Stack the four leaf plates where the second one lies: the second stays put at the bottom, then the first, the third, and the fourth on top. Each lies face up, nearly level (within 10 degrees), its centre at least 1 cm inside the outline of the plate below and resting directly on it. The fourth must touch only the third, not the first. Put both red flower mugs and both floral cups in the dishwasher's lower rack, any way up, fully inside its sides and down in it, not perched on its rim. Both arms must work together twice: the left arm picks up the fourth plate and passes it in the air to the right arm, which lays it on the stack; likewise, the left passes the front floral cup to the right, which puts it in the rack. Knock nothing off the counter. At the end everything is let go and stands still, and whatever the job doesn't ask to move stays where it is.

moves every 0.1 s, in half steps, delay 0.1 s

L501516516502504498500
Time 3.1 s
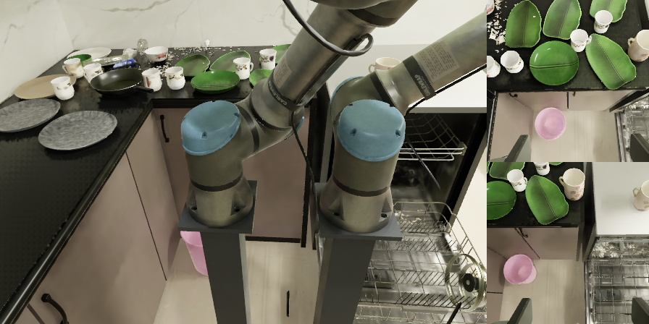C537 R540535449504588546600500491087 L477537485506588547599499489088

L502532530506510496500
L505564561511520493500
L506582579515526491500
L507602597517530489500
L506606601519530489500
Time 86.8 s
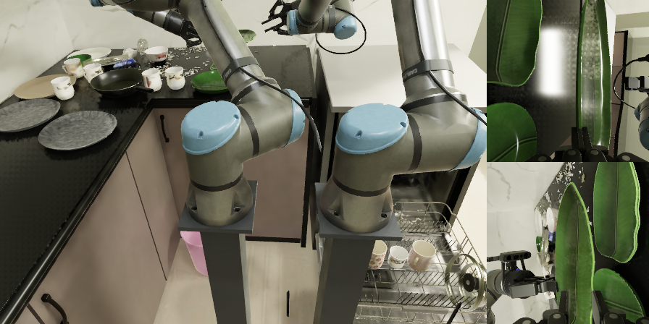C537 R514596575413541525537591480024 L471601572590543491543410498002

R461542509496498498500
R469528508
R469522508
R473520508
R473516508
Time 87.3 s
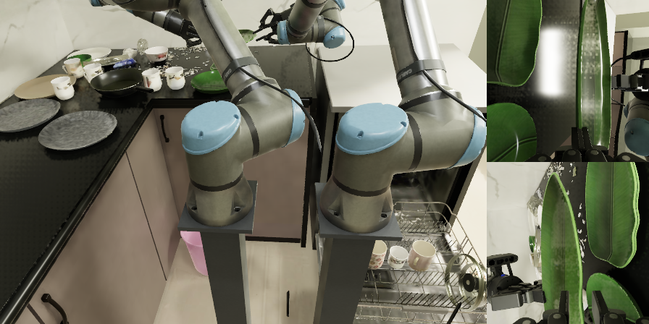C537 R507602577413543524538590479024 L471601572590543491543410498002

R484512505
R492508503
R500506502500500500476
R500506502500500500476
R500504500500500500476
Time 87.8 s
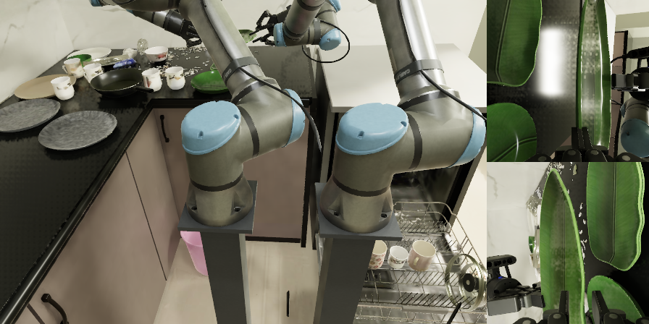C537 R505603578413543524538590479008 L471601572590543491543410498002

R500504500500500500492
hold
hold
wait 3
L500500500500500500528
L500500500502500500528
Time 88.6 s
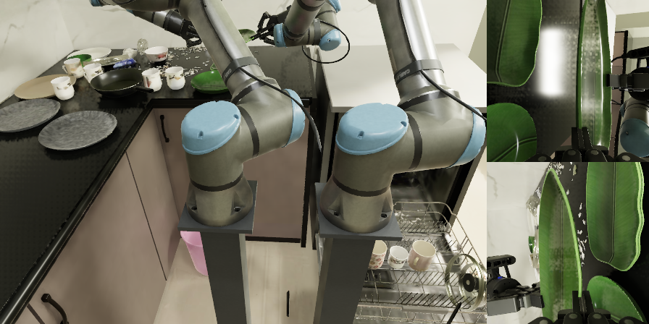C537 R505603578413542524538590479003 L471601572590543491543410498003

L500500500500500500527
L500500500500500500515
L476490498498500500508
L452484498500500500506
L419468484500500500540
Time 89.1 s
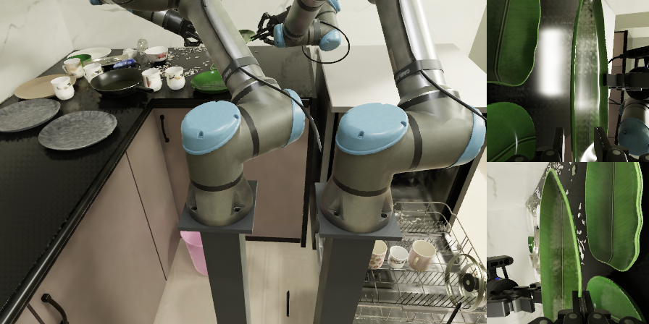C537 R505604578413543524538590479003 L467599572590543491543410498035

L406462469500500500535
L420468466500500500540
L442478474500500500540
L473494486500500500531
L486498495500500500519
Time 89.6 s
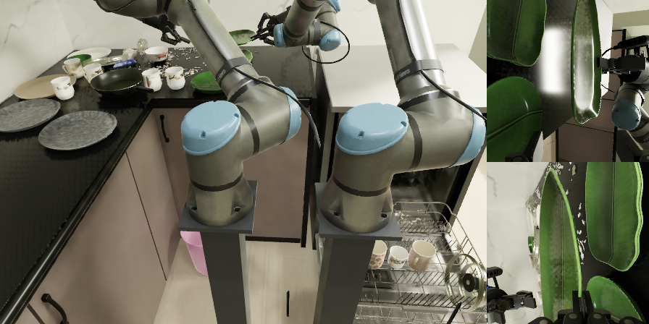C537 R505604578413543524538590479003 L452592567590543491543410498080

L500504500500500500507
hold
hold
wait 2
R503508516502502498497
R506518533502502494497
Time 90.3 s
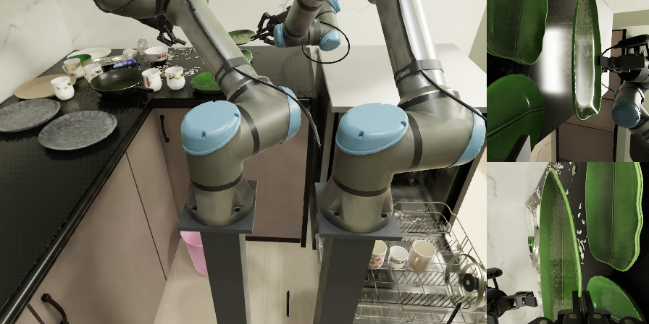C537 R505603578413543524538590479003 L452593567590543491543410498088

R511536565505502488497
R514550583503502484497
R516552587505502484497
R516548577503502486497
R514536557503502490497
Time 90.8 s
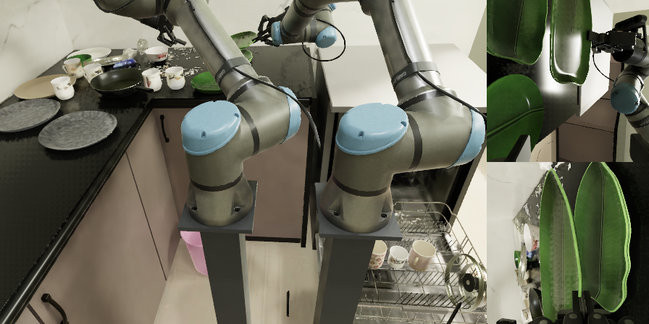C537 R507612594418550527547586482003 L452593567590543491543410498088

R511528543503502492497
R504516520
R503510508
R502506500
R502506500
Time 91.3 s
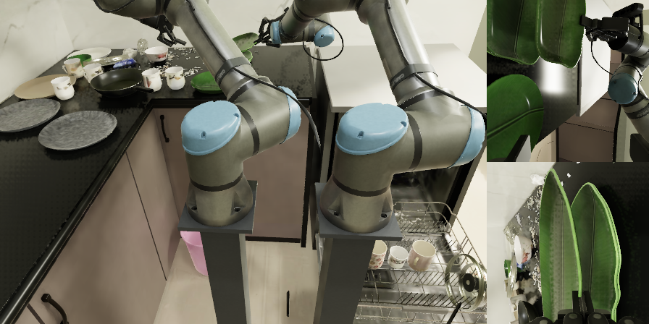C537 R508615600420553528550585483003 L452593567590543491543410498088

R502506500
R502506500
R502506500
R502504500
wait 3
R484518505
R467534510498500502497
R453550513
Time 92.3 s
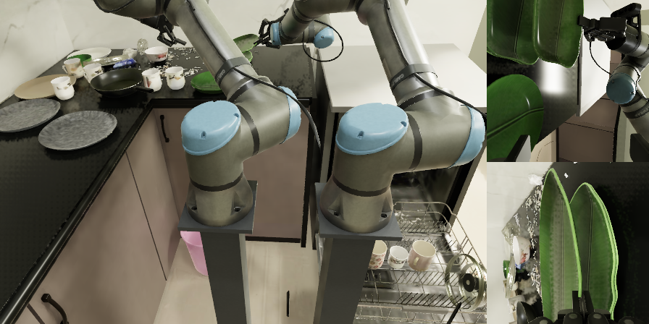C537 R506618600420553528550585482003 L452593567590543491543410498088

R451550512496498504497
R465548509
R481540507
R494534502
R496530502
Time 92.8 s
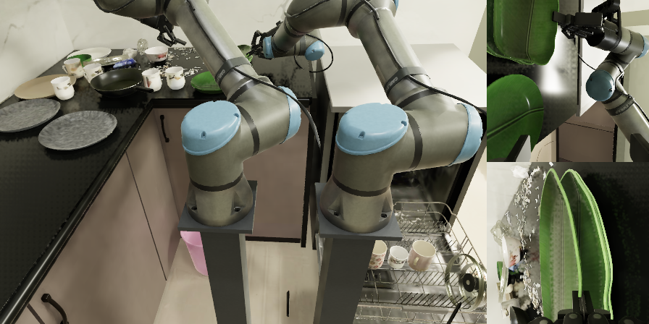C537 R500629602419552527549585481003 L452593567590543491543410498088

R496518500
R498506500
hold
hold
R498498500500500500521
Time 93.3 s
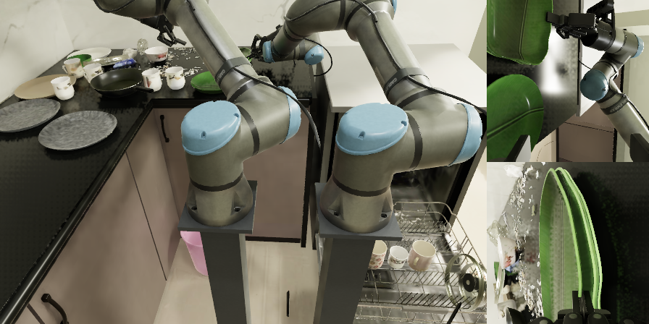C537 R500631602419552527548585481003 L452593567590543491543410498088

R498498500500500500521
R514498495500500500521
R535498489500500500510
R553478484500500500513
R557456482500500500513
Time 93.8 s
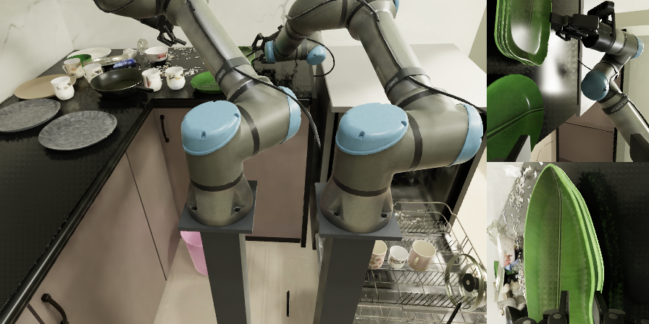C537 R505631600419552526548585481024 L452593567590543491543410498088

R566418481502500500538
R574398477502500500527
R572396477502500500540
R562406481502500500530
R543434487502500500525
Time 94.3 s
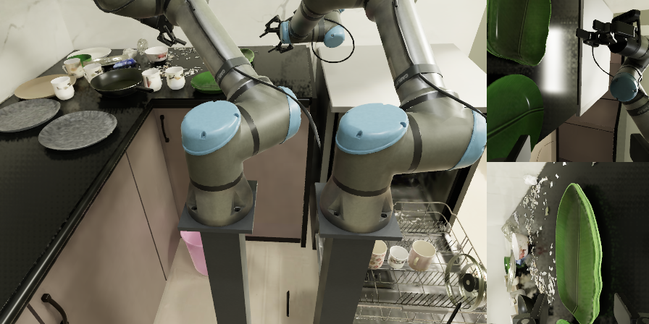C537 R519612595419552526549585481074 L452593567590543491543410498088

R533450490500500500513
R514474495500500500508
R508484499
R500494502
R500494502
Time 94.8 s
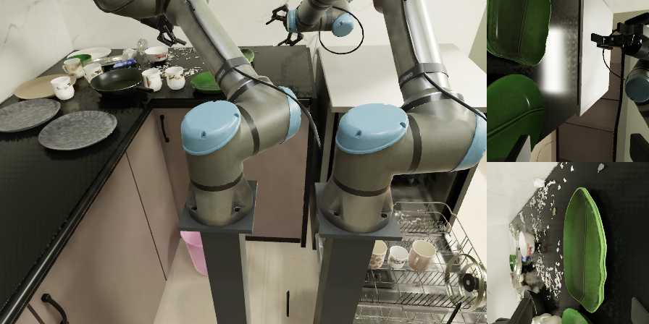C537 R523607594419552526549585481087 L452593567590543491543410498088

R500494502
R500494500
R500494500
R500496500
hold
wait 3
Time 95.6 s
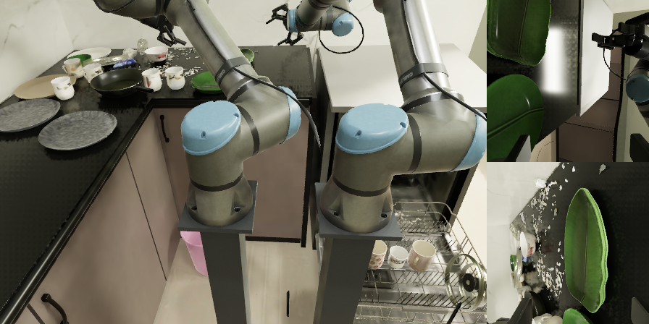C537 R523606594419552527549585481087 L452593567590543491543410498088

hold
hold
hold
hold
hold
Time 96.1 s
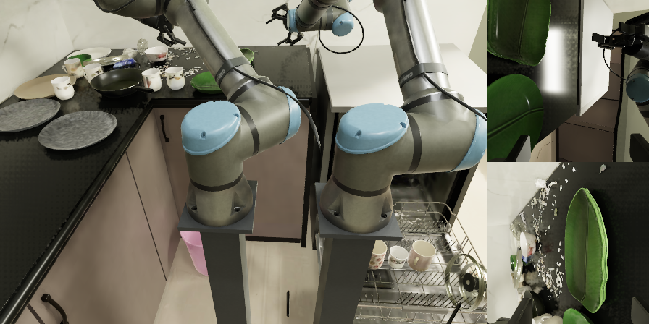C537 R523606594419552527549585481087 L452593567590543491543410498088

hold
hold
hold
hold
hold
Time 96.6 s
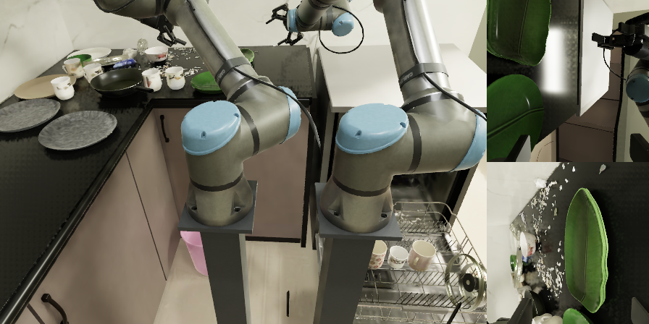C537 R523606594419552527549585481087 L452593567590543491543410498088

done
